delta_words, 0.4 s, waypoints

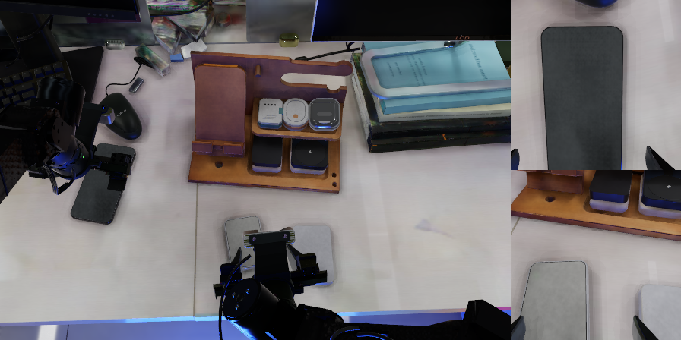R 19 804 301, -12 50 86, 99 1 13, 74. L -273 784 430, 4 97 26, 98 0 -18, 87. Camera 854, 1 87 49, 100 -1 0

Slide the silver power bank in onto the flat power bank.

R left 18 down 11 near 46 ccw 3 close 1 L right 0 tipaway 0 open 1
